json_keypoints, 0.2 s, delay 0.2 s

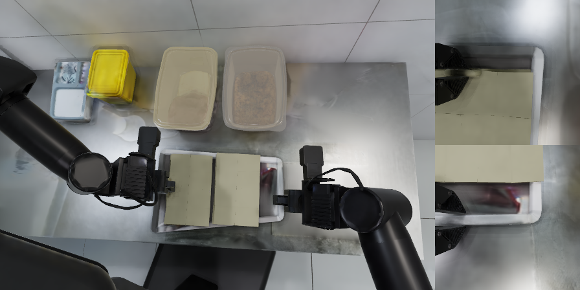R 283 -191 19, -2 27 -96, 31 -91 -26, 17. L 198 133 35, 0 0 -100, 31 -95 0, 10. Camera 203 -133 870, 19 20 -96, 36 -93 -12
{"right": {"points": [285.2, -223.2, 134.4, 277.2, -173.6, 23.8, 288.9, -207.7, 14.0]}, "left": {"points": [198.3, 133.3, 155.1, 202.4, 119.1, 35.1, 193.1, 147.3, 35.1]}}

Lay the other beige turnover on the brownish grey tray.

{"right": {"points": [285.1, -223.0, 134.4, 279.8, -181.4, 21.6, 286.1, -199.6, 16.3]}, "left": {"points": [198.9, 132.4, 154.6, 205.8, 110.1, 34.6, 191.4, 154.1, 34.5]}}
